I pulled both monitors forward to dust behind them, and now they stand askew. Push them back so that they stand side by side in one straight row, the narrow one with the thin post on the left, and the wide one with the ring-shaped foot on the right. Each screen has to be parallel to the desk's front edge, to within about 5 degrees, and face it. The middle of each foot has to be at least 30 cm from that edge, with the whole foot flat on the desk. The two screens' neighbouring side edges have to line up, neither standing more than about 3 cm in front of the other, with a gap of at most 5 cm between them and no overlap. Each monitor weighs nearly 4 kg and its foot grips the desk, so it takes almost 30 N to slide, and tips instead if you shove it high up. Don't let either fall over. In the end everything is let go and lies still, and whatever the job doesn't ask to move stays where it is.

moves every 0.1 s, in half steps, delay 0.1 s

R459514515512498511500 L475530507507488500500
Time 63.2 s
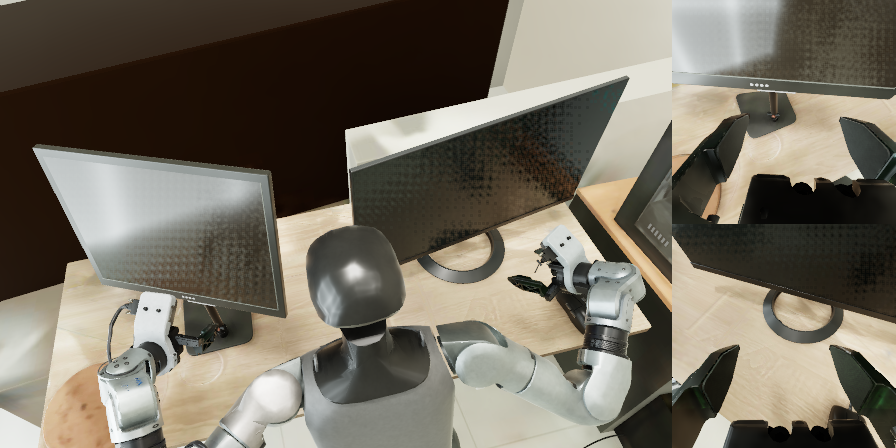C552 R572696368445558560575503566082e575682301 L425679336520560578598496478082e434666264

R420528528523496522500 L448560514515476503500
R386538538532490528473 L440588521519468504500
R378538537533488526473 L447600525516468505500
R377536539533488526460e445568504 L468608534516470505500
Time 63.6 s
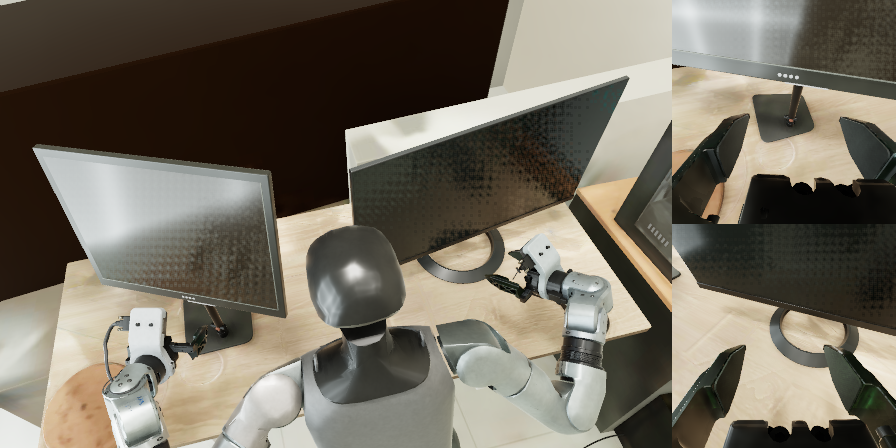C552 R557702374436537567573504568057e569691301 L415690339504549587600498497082e437677264

R378538537533490526470 L483610537515470506500
R389534533529490524460 L505610541515470506500
R400532528527490520469 L523606544517472507500
R426522520521490513484 L543596549519474509500
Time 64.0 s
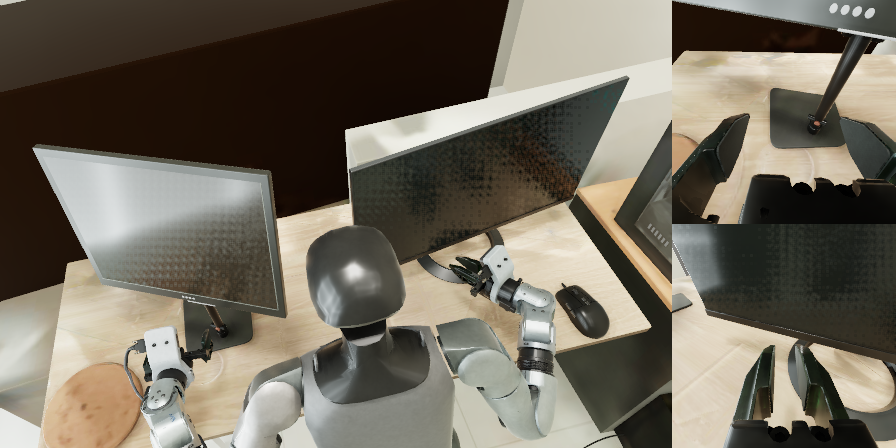C552 R539708380430514570571503571000e559702303 L412709345483539590598498519082e447693266

R442518512516492509500 L557588551519474509500
R465508504509494504500 L560570547516478509500
R477502501505496504500 L563556543516482509500
R487496501 L550534534513488509500
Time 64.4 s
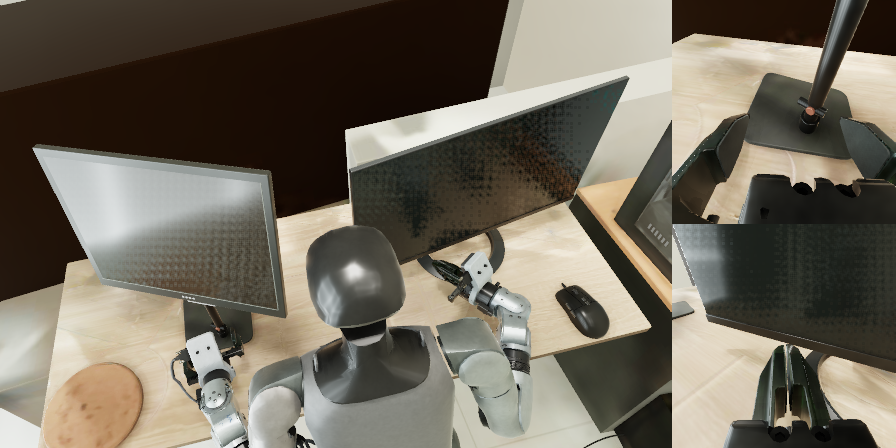C552 R534711382428508569569501572000e554705304 L421725352466530589593498537082e460703271

R487494501 L542520528511492505500
R487494501 L526504519506498505500
R487494501 L517496515506502502500
R490494500 L510488510505504504500
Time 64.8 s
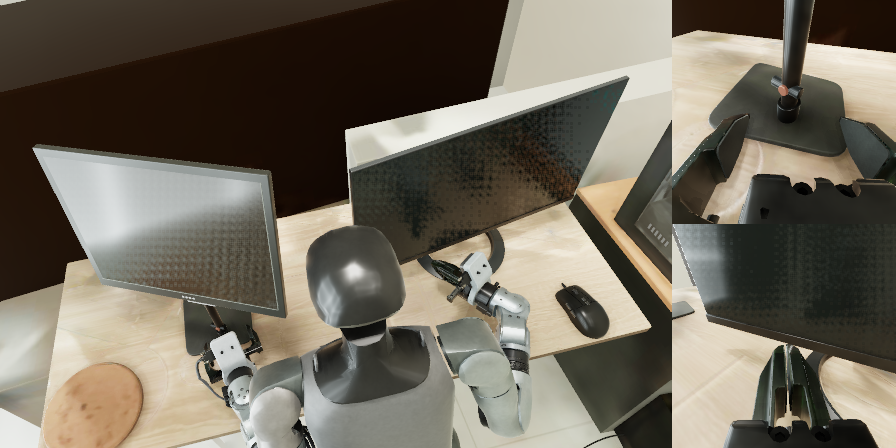C552 R533711382428507569569501572000e554705304 L425729354461527588591499541082e466706274

R494496498 L510488510
R496498499 L510486510
L509488509
L507488508
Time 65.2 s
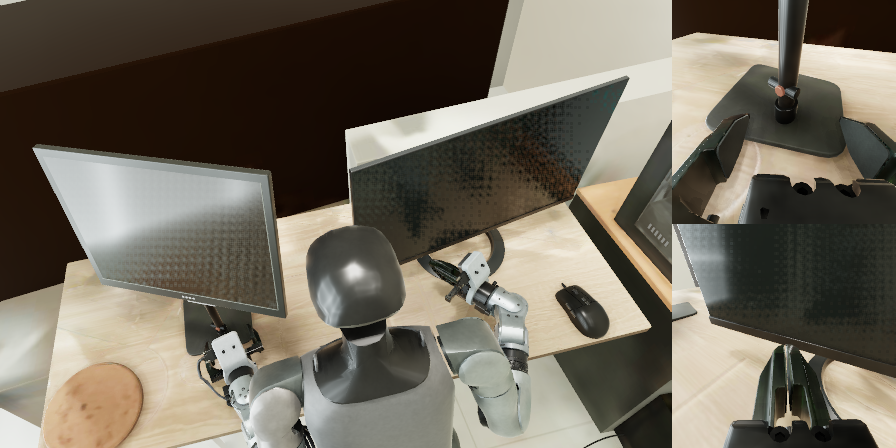C552 R532710382427507568568501573000e554705304 L425728355461526589591499540082e466706274

L505494504
L503496502
hold
hold
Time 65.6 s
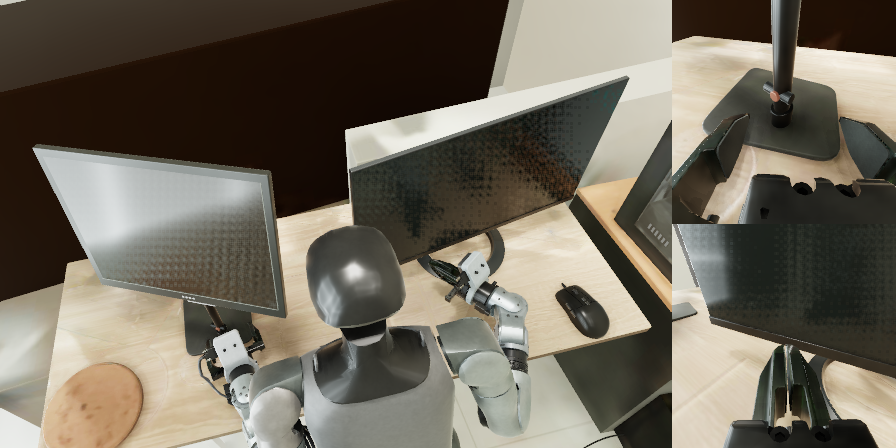C552 R532710382427507568568501573000e554705304 L426727355462525589592499540082e464705274

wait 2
Le474492488
Le447484481
Le428476477
L503504500e426472486
L501504498e420468491
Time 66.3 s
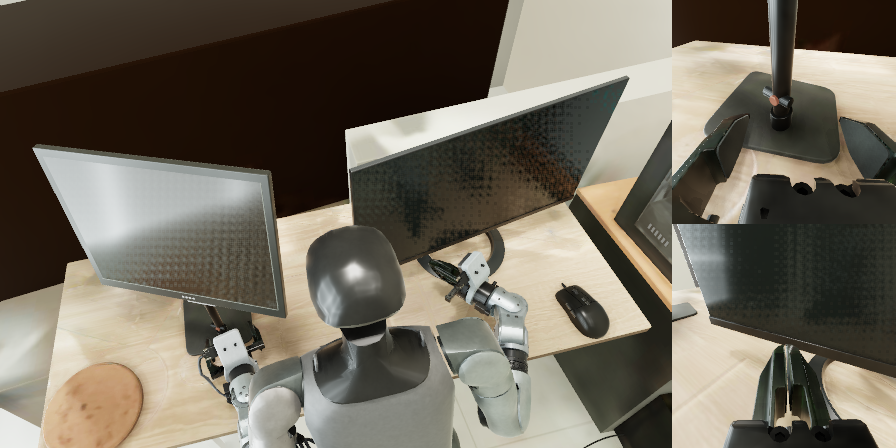C552 R532710382427507568568501573000e553705304 L426727356462524589592500539082e456703271

L498506496e412462498
L496506495e411458507
L496506492e412456515
L496508492e415456525
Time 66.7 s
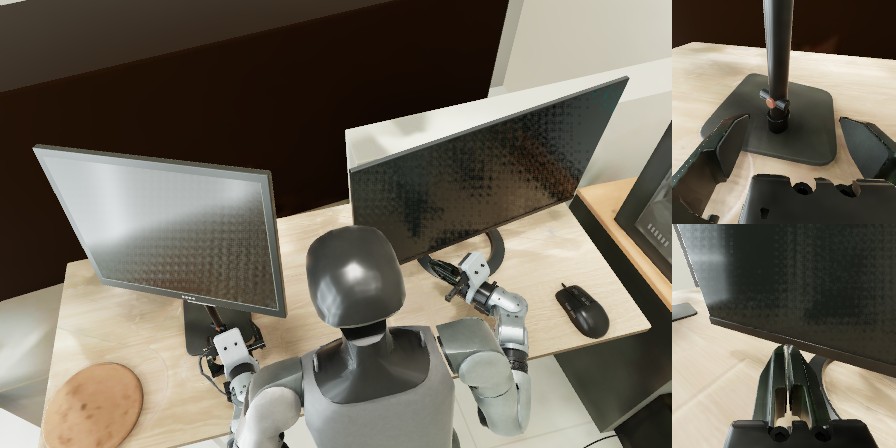C552 R532710382427507568568501573000e553705304 L426726356463523590592500538082e444698272

L495506494e417454536
L493508492e420454545
L491508491496496499500e425454554
L490506490494496501500e432454562
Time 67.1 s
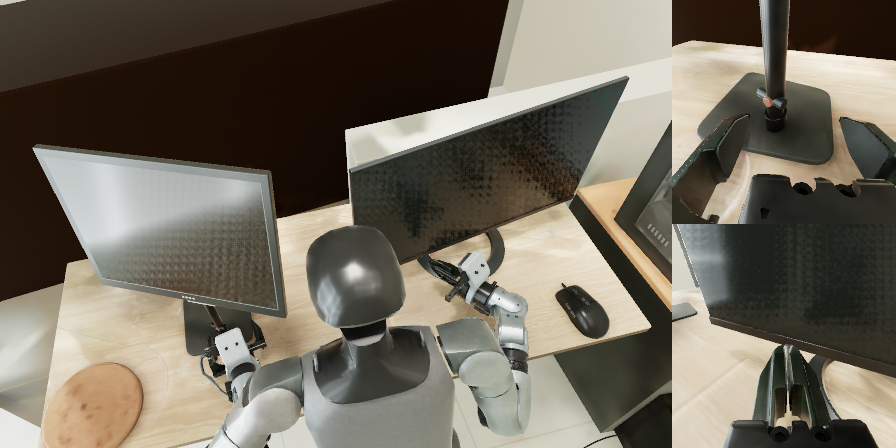C552 R532710382427507568568501573000e553705304 L427727356463523590592499538082e432692278

L488506489494496501500e439456570
L487506488496496502500
L484504488495496504500
L481500491496496505500
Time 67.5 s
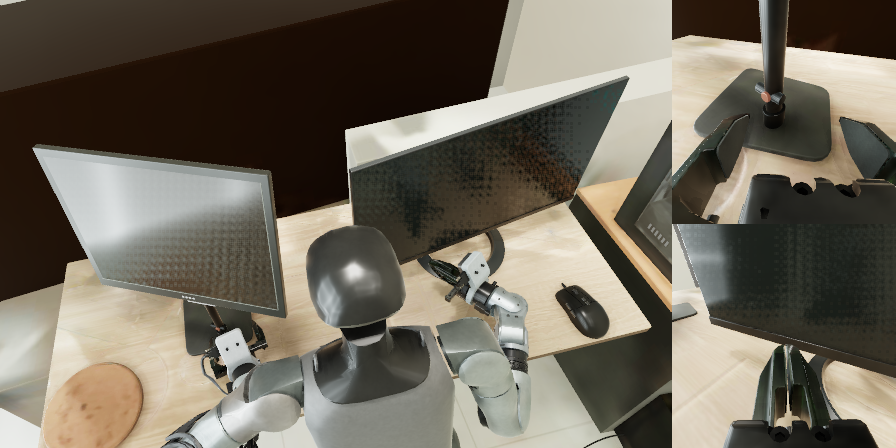C552 R532710382427507568568501573000e553705304 L427728355462526589592498540082e426688285

L487492501
L493492502
L494496501
L497498500
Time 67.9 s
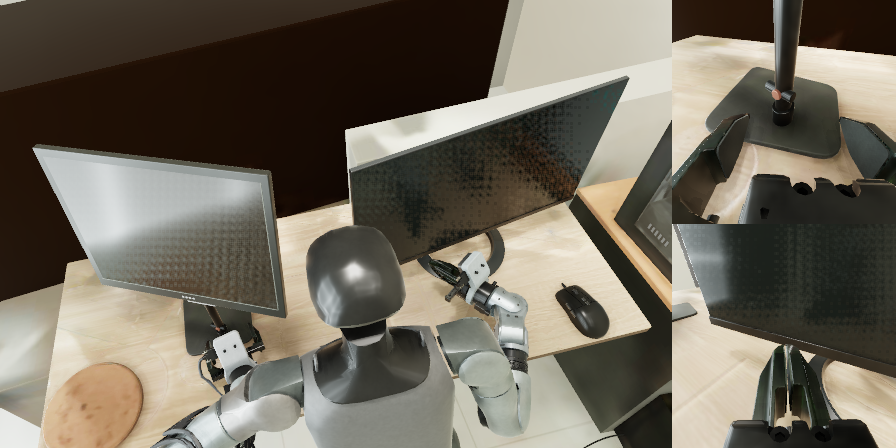C552 R532710382427507568568501573000e553705304 L425727354461526588591500541082e425687286

hold
hold
hold
L495498516500488500500
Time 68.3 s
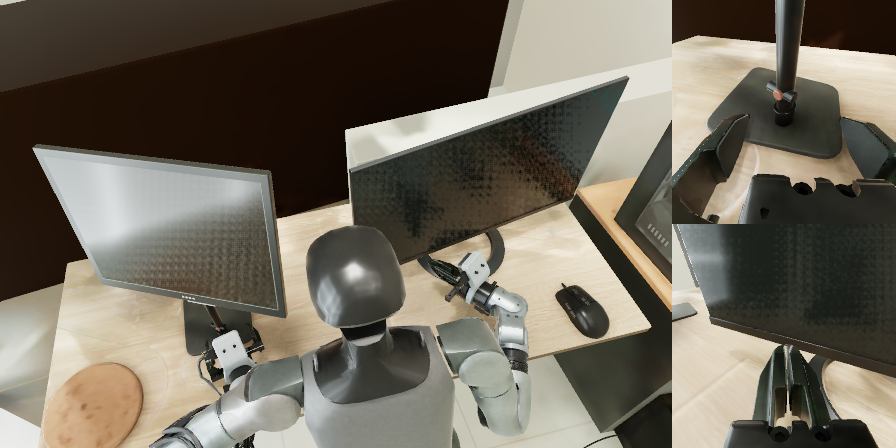C552 R532710382427507568568501573000e553705304 L425727354461526588591500541082e425688287

L492498531500474500500
L497500538500464500500
L498502536497460500500
L513484539506482502500
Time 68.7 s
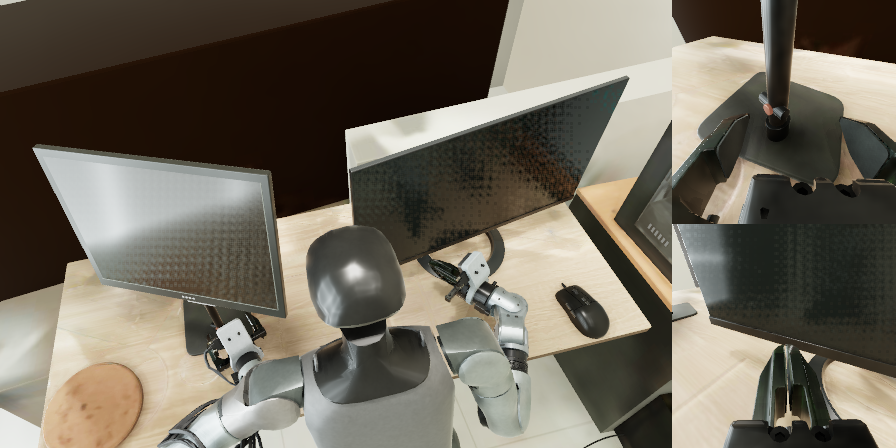C552 R532710382427507568568501573000e553705304 L425727361445525580582499557082e426693290

L526466542516504502500
L533452544523518502500
L546440556532526501500
L547440557530526500500
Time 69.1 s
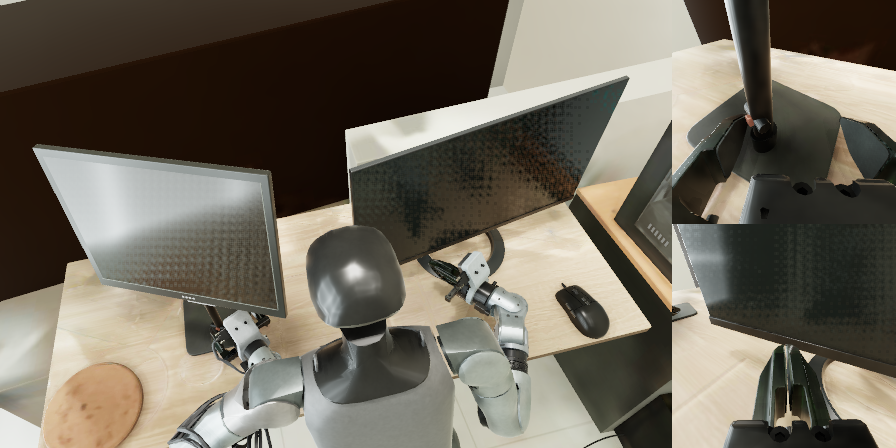C552 R532710382427507568568501573000e553705304 L425726363441523578580500561082e428697293

L547442557527526500500
L553440563527526500500
L556438569528526498500
L561438572528526498500
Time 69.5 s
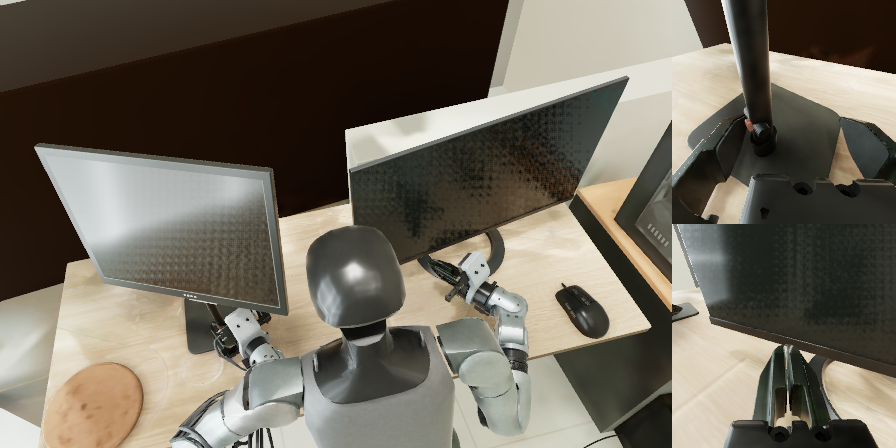C552 R532710382427507568568501573000e553705304 L426725366440521578579500561082e429697295

L500500500500500500500
L500500500500500500500
L504500495501508498500
L502494501
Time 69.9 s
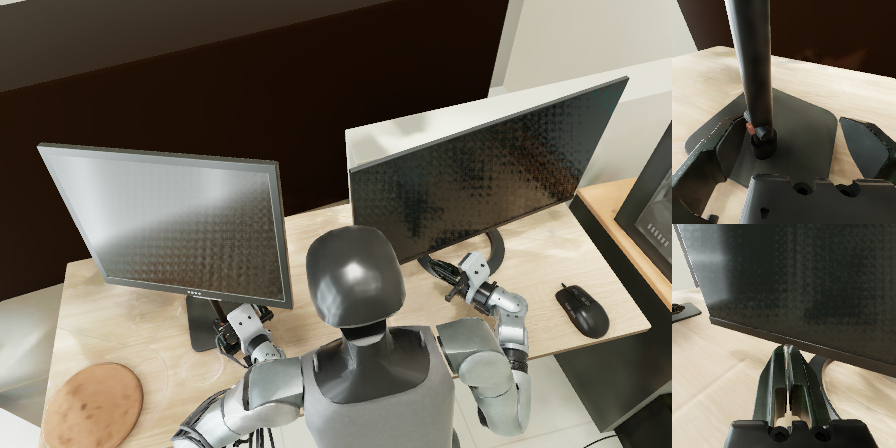C552 R532710382427507568568501573000e553705304 L427725366442520579581499559082e429698295

L502494504
L502494504
L516474519512512501500
L530456534519520501500
L542440548526528502500
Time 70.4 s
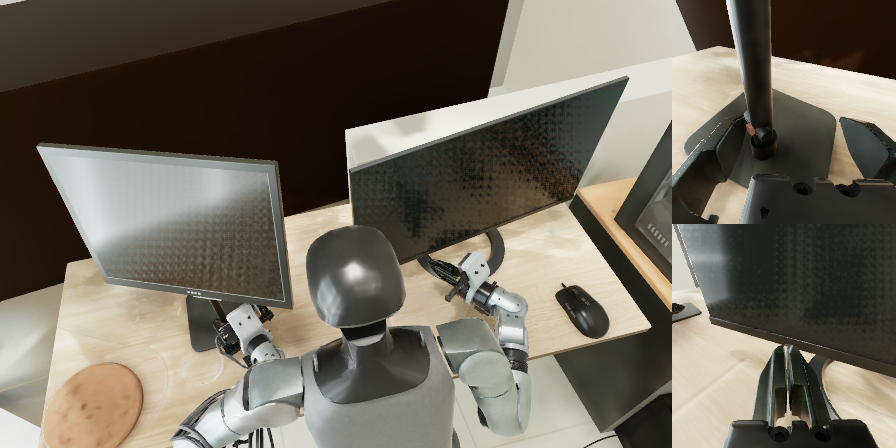C552 R532710382427507568568501573000e553705304 L427724367443519580582499558082e428697295

L556426559533536499500
L560428561533534499500
L560430561531530498500
L561434562528522498500
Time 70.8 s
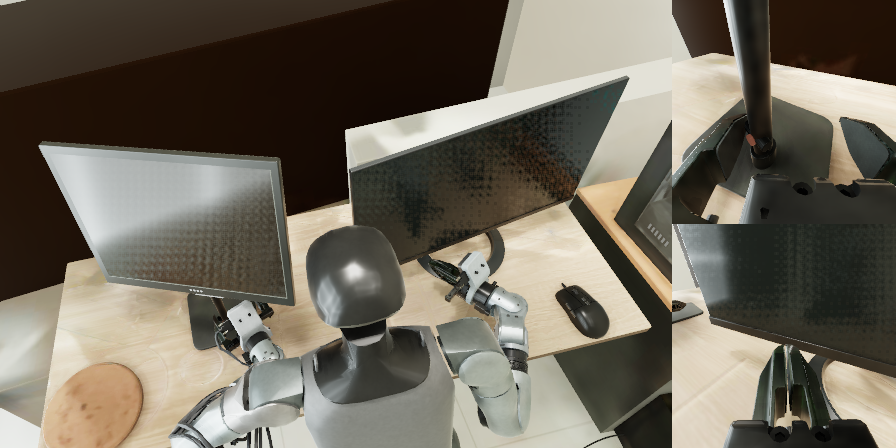C552 R532710382427507568568501573000e553705304 L428721370447515583584498554082e428698297

L561442559526516499500
L561446559523512499500
L561450559520514500500
L560452561520514500500
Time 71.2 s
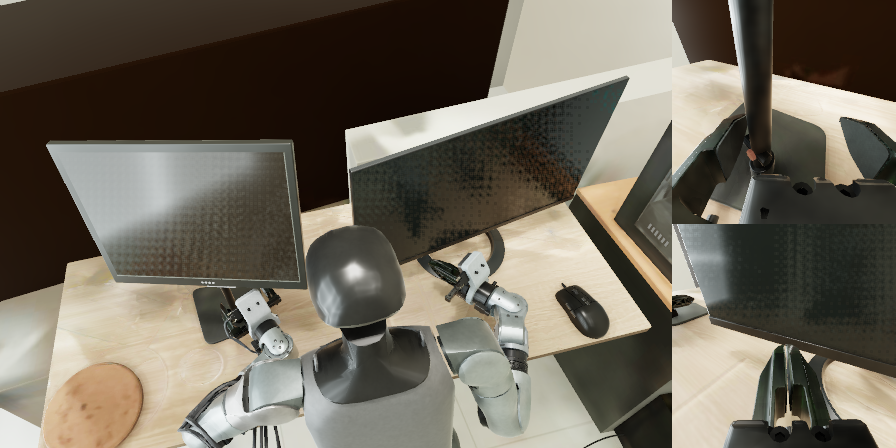C552 R532710382427507568568501573000e553705304 L432718375443512581582497558082e431701302

L560450561520514500500
L558452563520514500500
L562450565520516500500
L560450566520516500500
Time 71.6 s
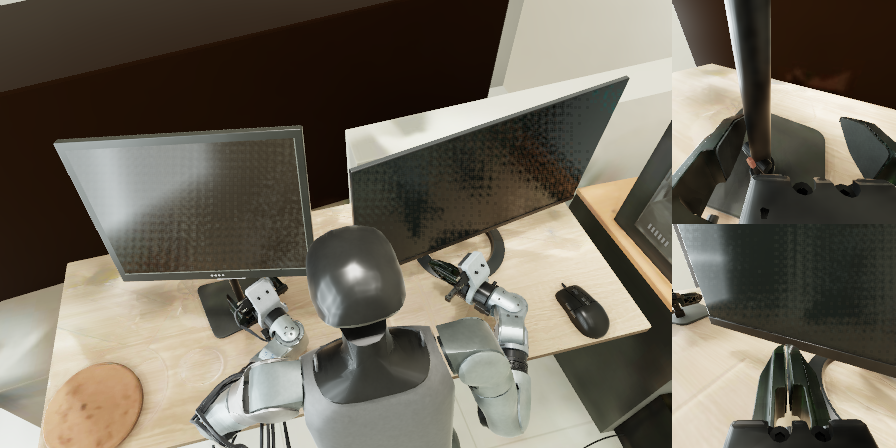C552 R532710382427507568568501573000e553705304 L434717380438510578578497562082e435704308

L560450566519516501500
L558450567519516501500
L558450567519516501500
L555450567519514501500e540510544
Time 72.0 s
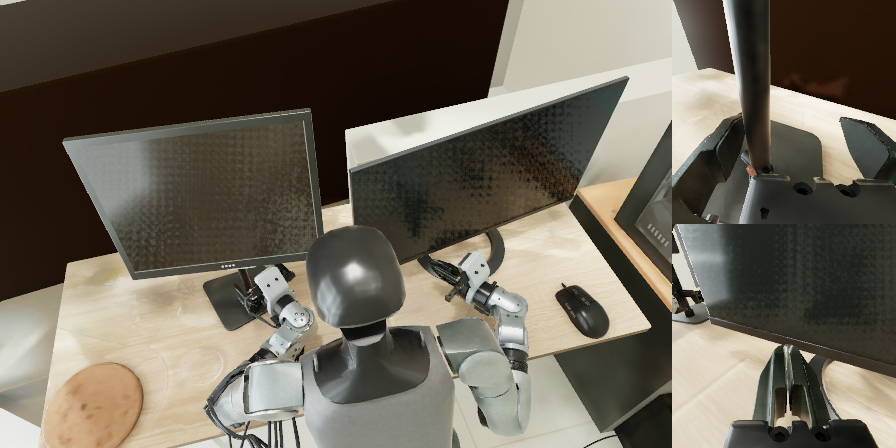C552 R532710382427507568568501573000e553705304 L438715386436507576576498565082e439706314

L555450567517514500500e543508544
L552448571517514500500
L554448572518516503500
L554446575519518501500
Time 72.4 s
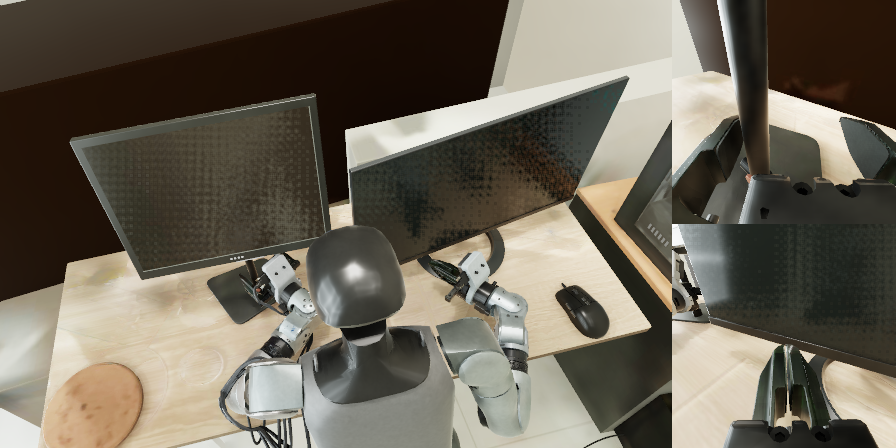C552 R532710382427507568568501573000e553705304 L439714391431506573573499569082e445707319

L553446573519518501500
L549450558517518500500
L546454546517520500500
L530476517508516496500
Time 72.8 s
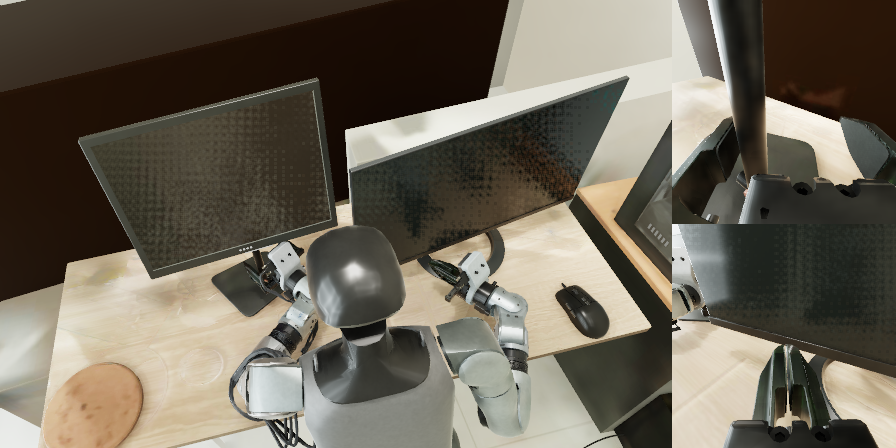C552 R532710382427507568568501573000e553705304 L441713397431503572572499569082e448706323

L515498493499508492500
L509510481494504491500
L504534471485496489500e512516474
L502544467484492491500e520520473
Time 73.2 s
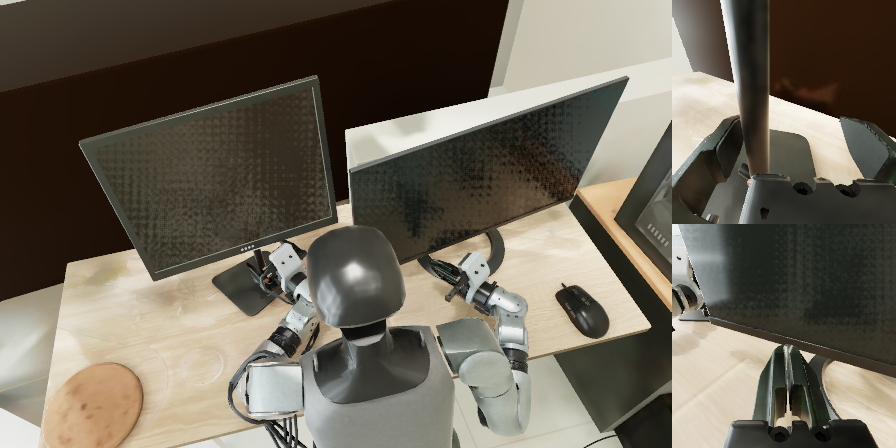C552 R532710382427507568568501573000e553705304 L442716394434510574574498567082e448708321

L501538471486490492500
L503520482492492497500
L518482479
L534452473
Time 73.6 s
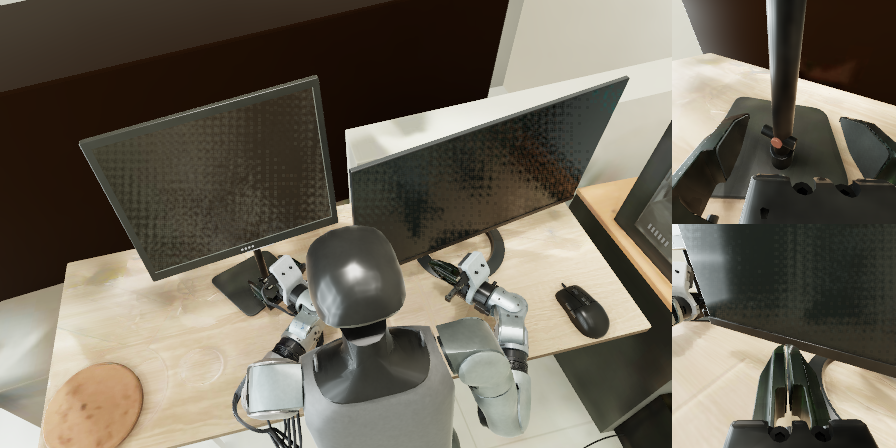C552 R532710382427507568568501573000e553705304 L442722388429518569570502571082e450710317

L536454482e514508488
L520474493e514508491
L507488500
L504488505
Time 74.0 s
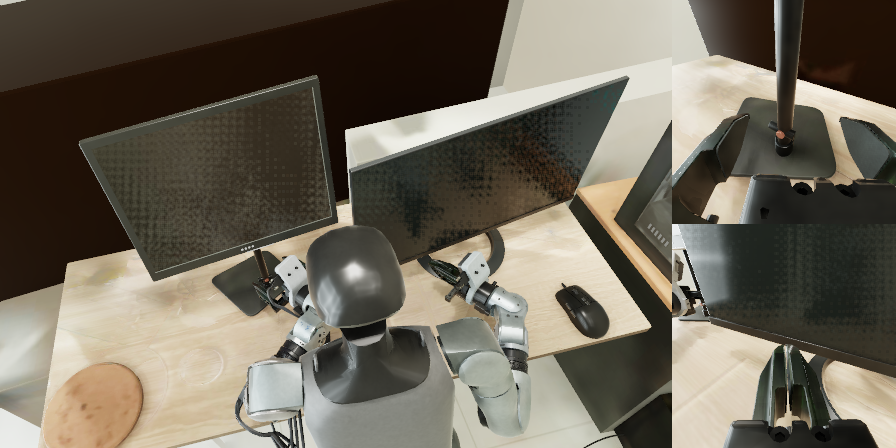C552 R532710382427507568568501573000e553705304 L445717386429518569570502571082e451711315

L506492505
L508492503
L506494502
L505494504
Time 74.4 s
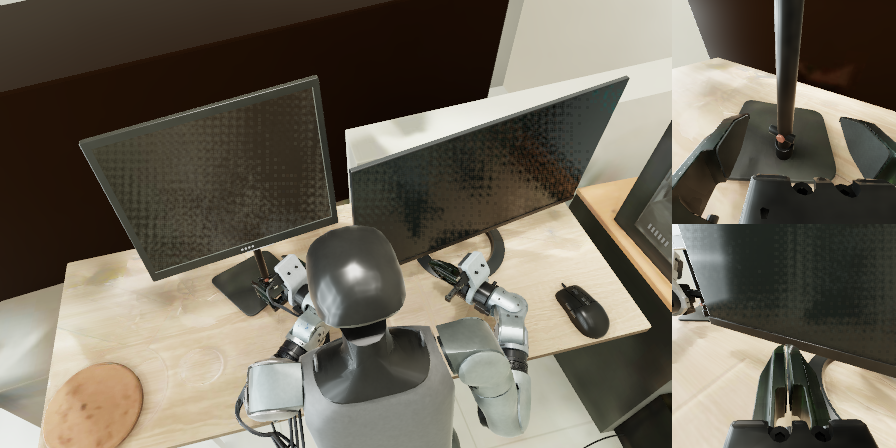C552 R532710382427507568568501573000e553705304 L446716386430517569570501571082e451711316

L503498502
hold
hold
hold
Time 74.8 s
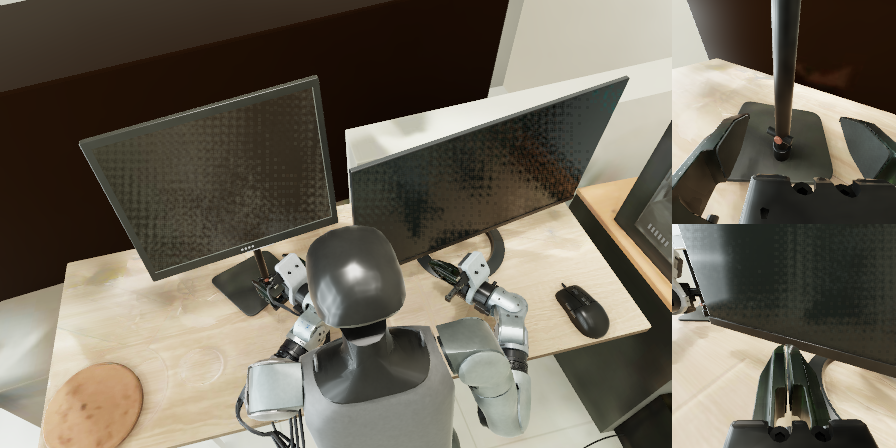C552 R532710382427507568568501573000e553706305 L446715386430517569570501571082e449710312

R475498504 L495504466504516501500
R447496508 L491508431506532502500
R452494515 L465500420510544503500
R474492518501500498500 L448486435516548499500
R492494521503502500500 L424480444516546499500
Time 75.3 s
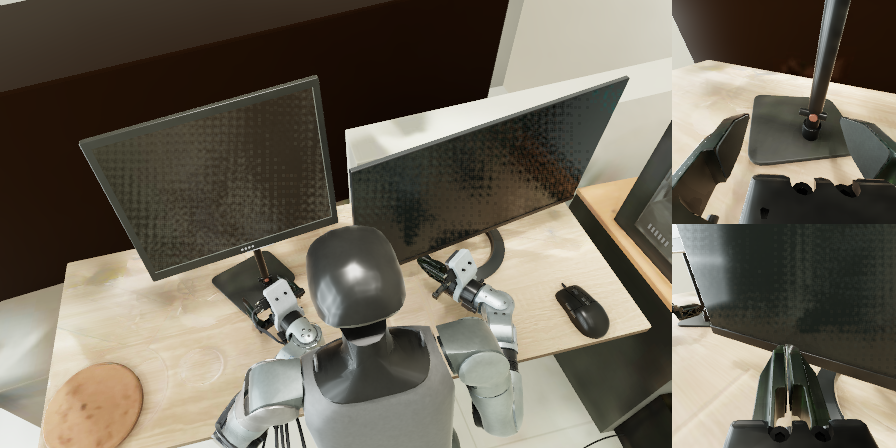C552 R526709384427506569569501573000e551706306 L439719373446514583584504554082e439705298

R496494522503504500500 L415472453518544496500
R496498522501506498500 L406460459518544499488
R497502520500508497500 L398452463520542500488
R496504519498508499500 L398436470520540500469
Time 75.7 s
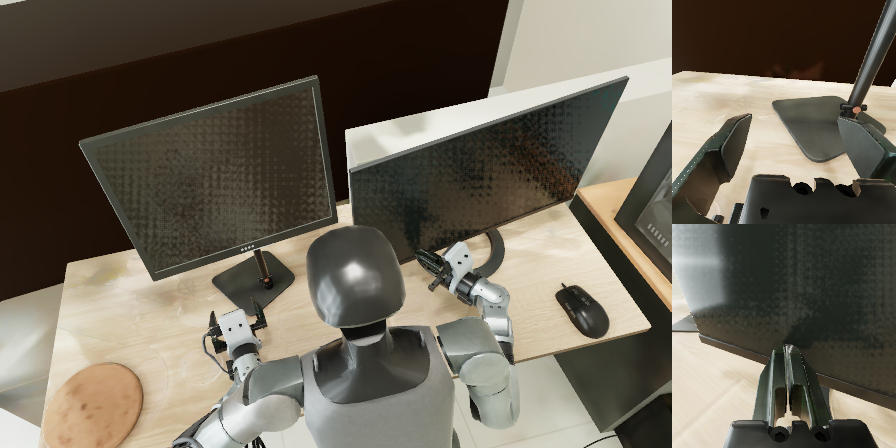C552 R525708387429504570570500571000e551707308 L425716364474509596596501526071e426688285

R492504524498510499500 L398424473517536500475
R493502530498512499500 L407404481513520502463
R493502530498512499500 L415392487510504503475
R500500500500500500500 L500500500500500500487
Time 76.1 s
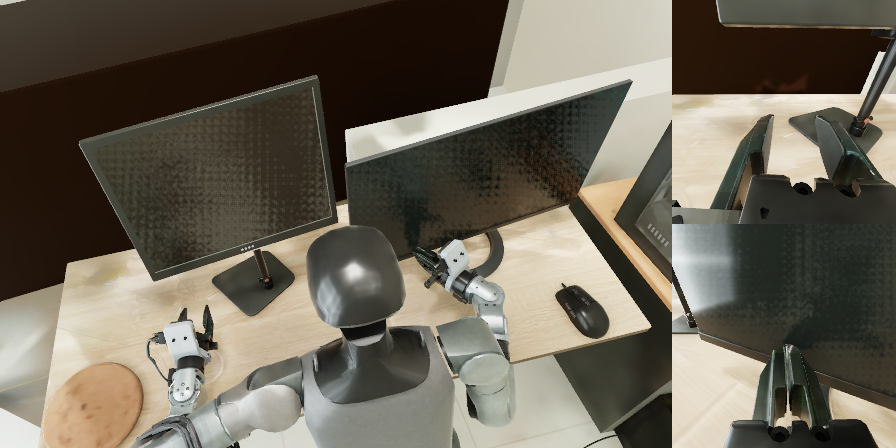C552 R524709389432505573573501568000e550708309 L410705358490506599600501510025e421674284

R500500500500500500500 L500500500500500500500
R502500494 L508516496493504502500
L485504487488502506500
L489488502
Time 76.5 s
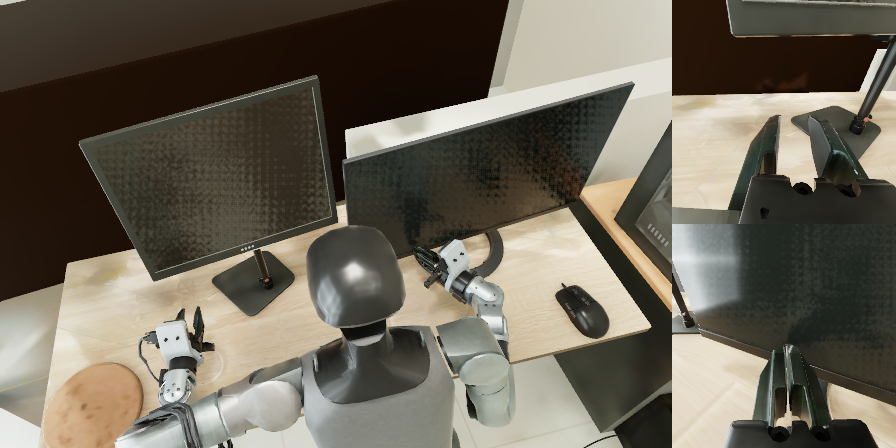C552 R525709389432506573573501568000e550708309 L412705358492507599600500508024e420670285

L490494500e504504491
L488498499e503502490
L490498500
L494498501
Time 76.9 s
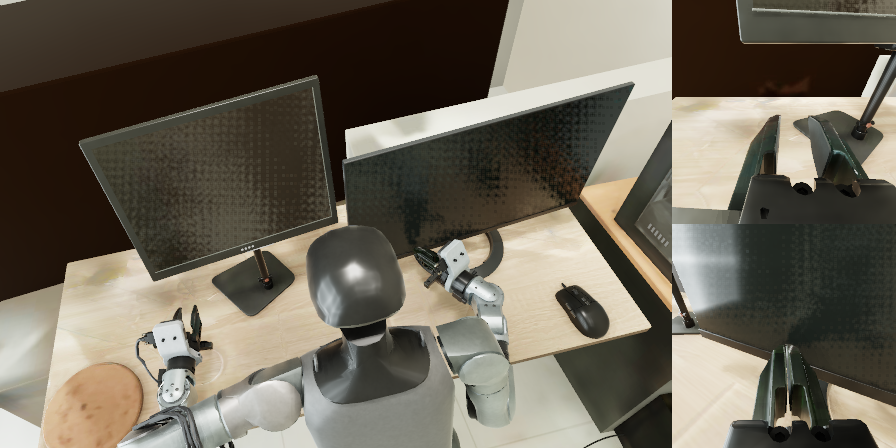C552 R525709389432505573574501568000e549708309 L410705358490506599600500510024e421670284

L496500499
hold
hold
hold
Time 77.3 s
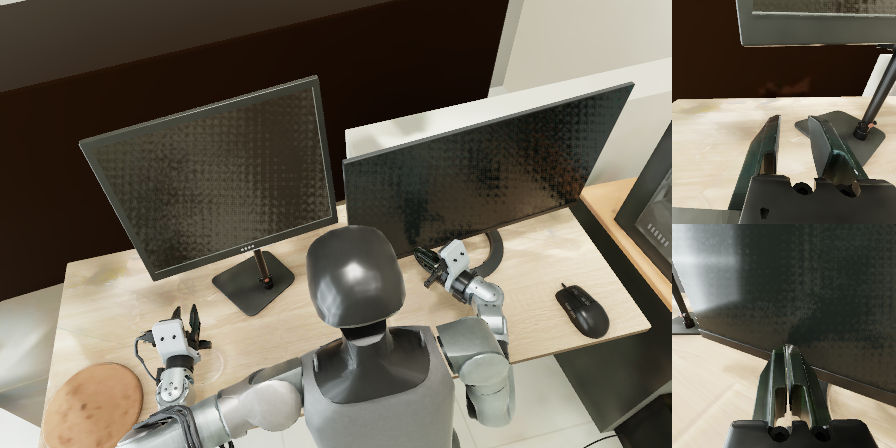C552 R525709389432505573573501568000e549708309 L410704358490506599600501510024e421670284

hold
R481500491500498500500 L488464503503498500500
R463502483498496499500 L474428506507494500500
R446504475498494499500 L465392517516492499476
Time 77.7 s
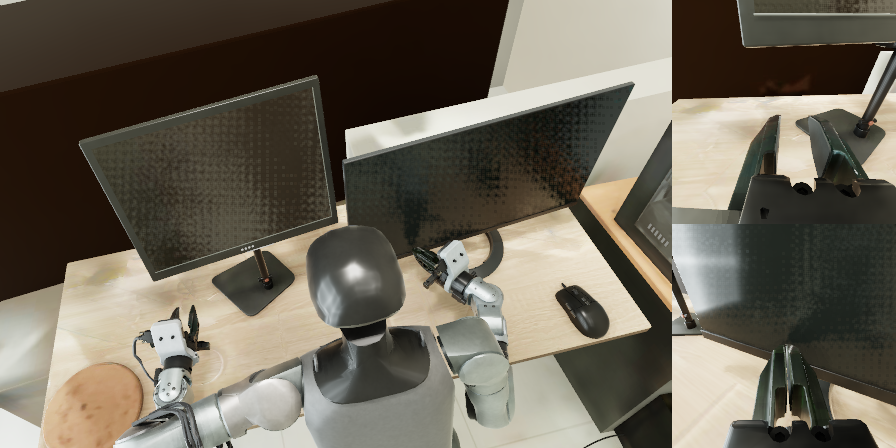C552 R522708388431505573573502569000e548708308 L408702357490510599599502510024e421666284

R442506475498492496500 L462374524526492499476
R460500493501496496500 L470394540527496500489
R480494510502502497500 L480434547519498501500
R495496521502506497500 L488482543
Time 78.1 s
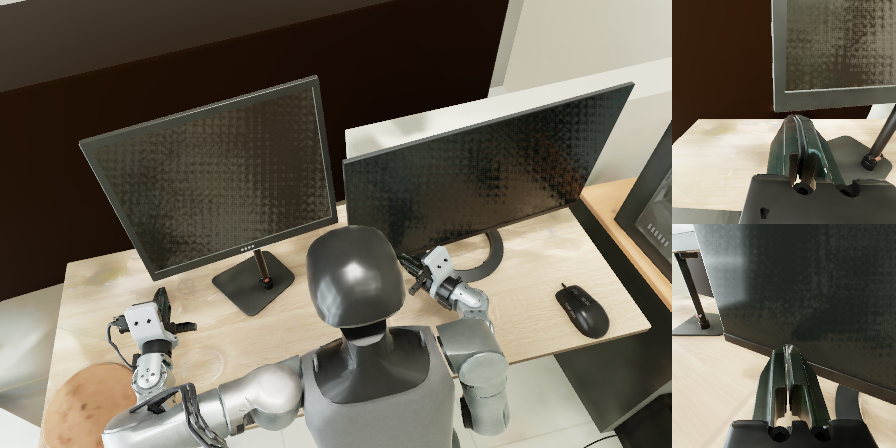C552 R516708387430505572572501570000e546708306 L404687362487500599599500513000e421658286

R497500520501508498500 L484492533
R494504518500508497500 L478498526
R493504522498510499500 L476500522500492500500
R493502527500512497500 L477500521500492500500e497508515
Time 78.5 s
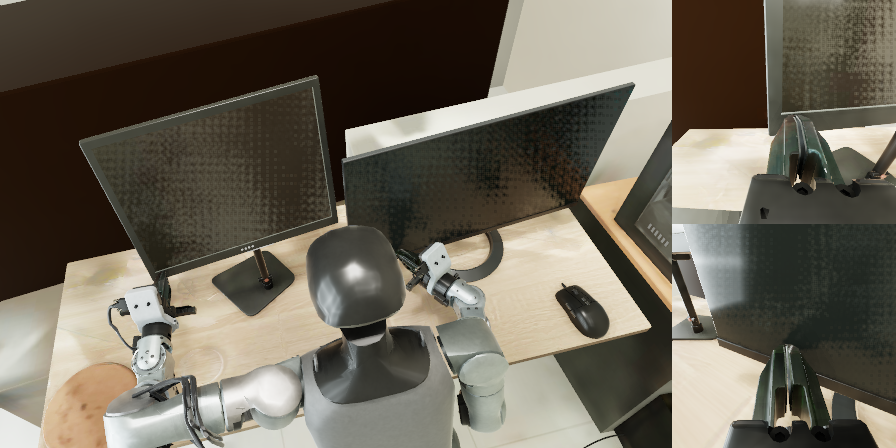C552 R515708389432505574574500568000e545709308 L402686367487499599599500513000e420659290

R493502527501510498500 L481500523498492499500e497508515
R494502525501510498500 L488502513
R495502524501510498500 L490510503496496499500
R495500524500510497500 L494504491
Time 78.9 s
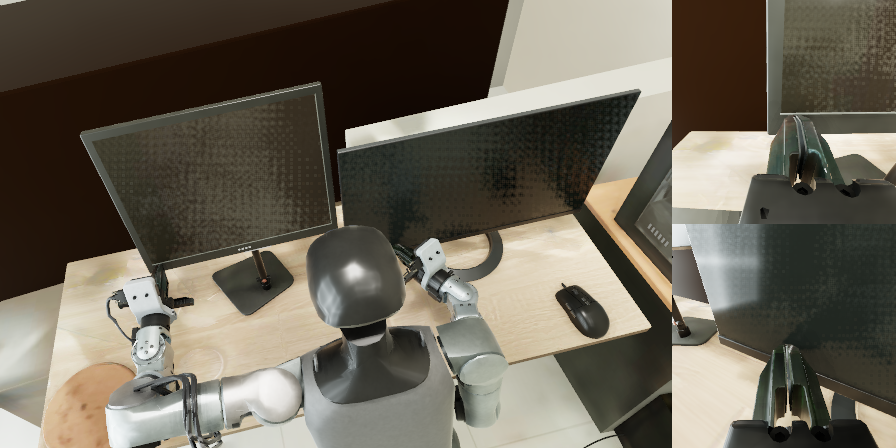C552 R514708392436505576577500564000e543709310 L400686370485500599599500515000e419659292

R494500525500510497500 L496502482
R500500500500500500500 L500500500
R500500500500500500500 L500500500
R502500494
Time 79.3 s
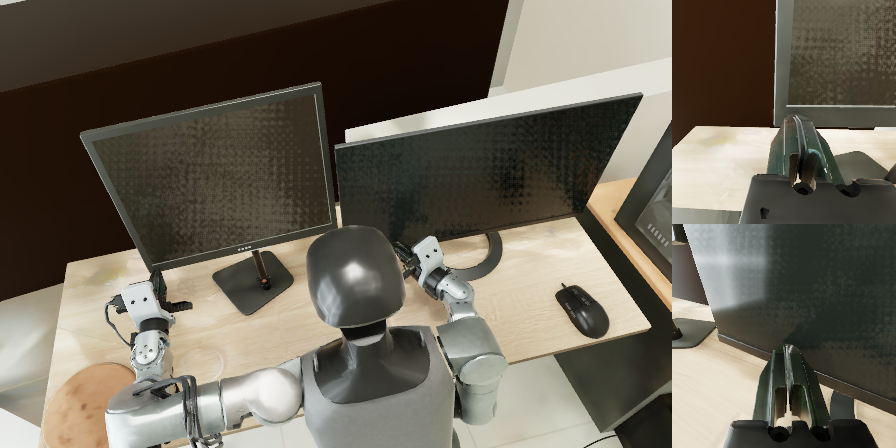C552 R515709393438506578579500562000e543710310 L401687370486500599599500514000e419659291

R498496499 L490498493
R496498499 L492498497
R496498499 L494498498
R496498499 L494498498
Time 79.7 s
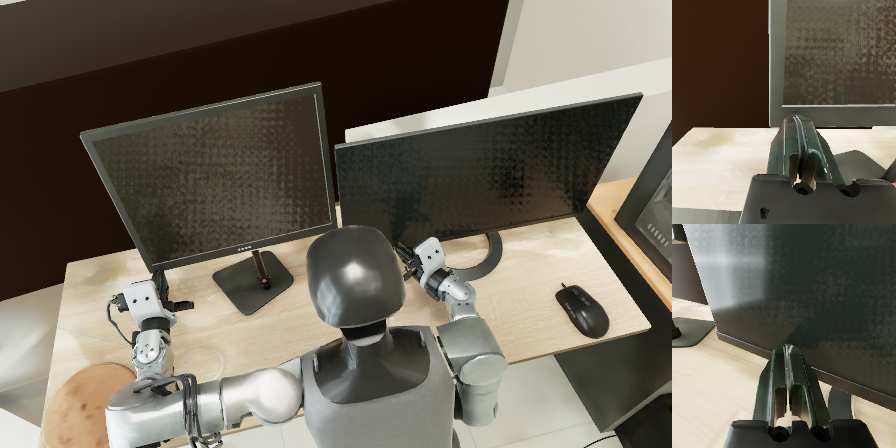C552 R515709393438506579579501562000e543709310 L400687369484500599599500516000e419659292

R496498499 L494496498
R496498499 L496496499
hold
hold
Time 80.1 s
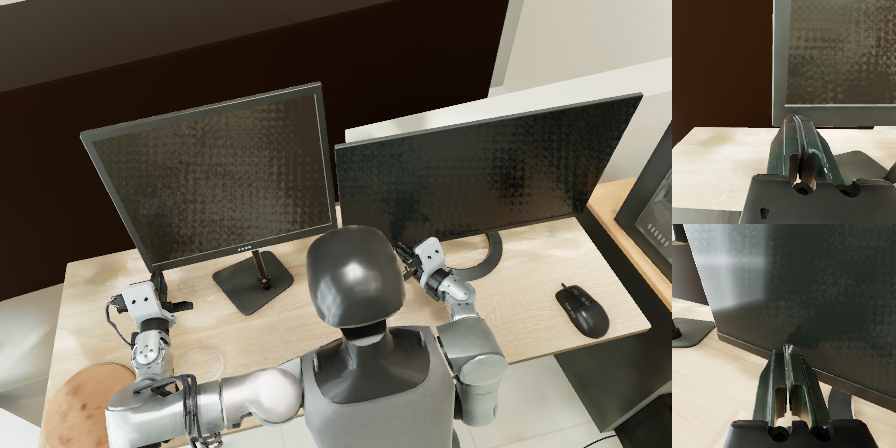C552 R514709393438505578579500562000e543710310 L400687369484500599599500516000e419660292

hold
hold
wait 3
L509526487496498499527
L519554474494496498527
